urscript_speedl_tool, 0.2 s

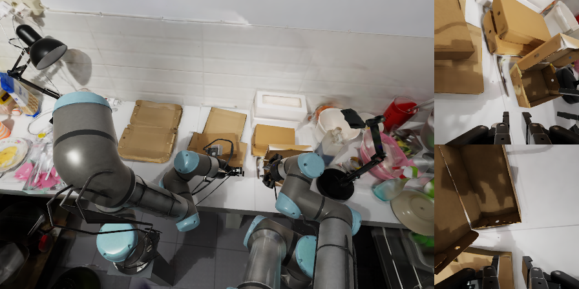R 217 873 472, -24 89 39, -34 30 -89, 34. L 116 895 476, 67 70 23, 73 -60 -31, 20. Camera 1015, 2 82 57, 100 -2 0

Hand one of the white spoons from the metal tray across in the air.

speedl(in_tool([-0.013, 0.018, 0.000, -0.03, 0.01, -0.28]), a=5) # right
rq_move(155) # right
speedl(in_tool([0.000, -0.013, -0.028, 0.05, -0.04, -0.03]), a=5) # left
rq_move(200) # left
